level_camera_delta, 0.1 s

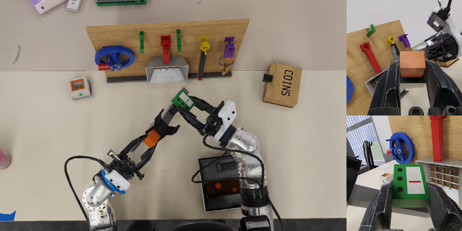R 30 812 276, -80 -7 60, 57 23 79, 34. L -53 787 180, 70 -27 66, 71 36 -60, 24. Camera 959, 0 96 29, 100 0 0

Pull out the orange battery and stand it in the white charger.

R503503502499501499466 L500496499502500500476
